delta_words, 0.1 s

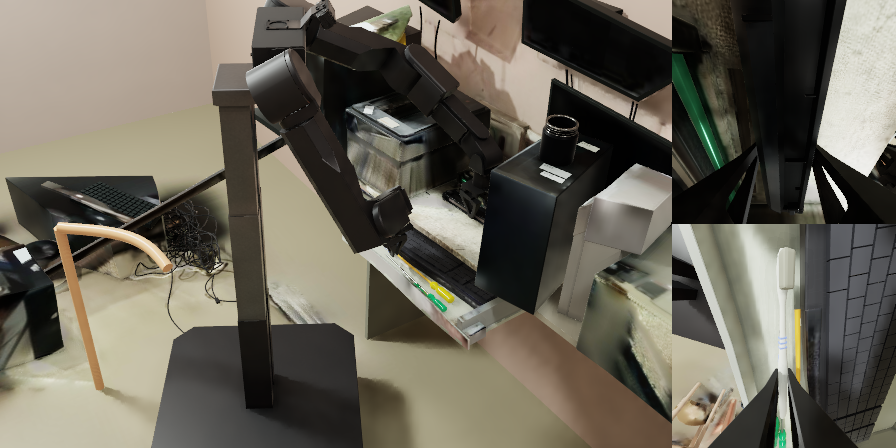R 160 1228 1657, 11 99 11, 86 -15 49, 10. L 392 1123 1703, -1 100 2, -82 0 -57, 56. Base. Camera 1154, 0 56 83, 100 0 0

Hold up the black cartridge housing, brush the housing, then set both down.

R left 3 down 8 near 3 tipaway 0 close 10 L down 2 tipaway 0 close 41 B500500500
